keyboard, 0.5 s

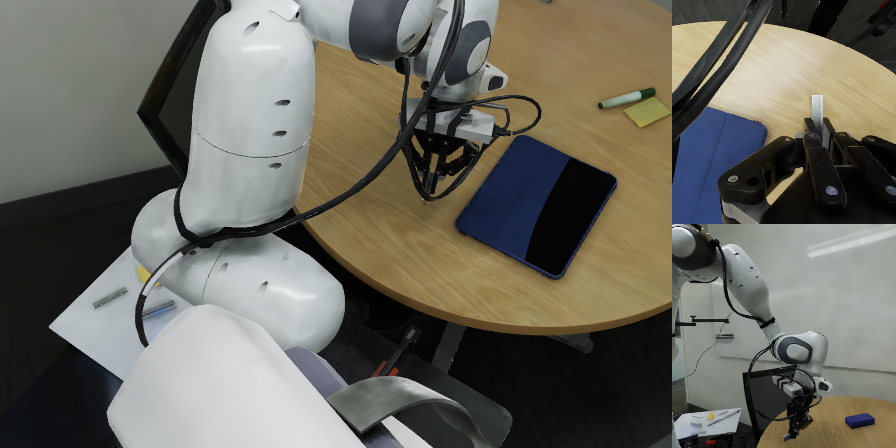R 146 1035 830, -11 94 -31, -96 -3 27, 10. Camera 1120, 0 81 59, 100 0 0

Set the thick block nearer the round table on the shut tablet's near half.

> d56 f8 s3 x10
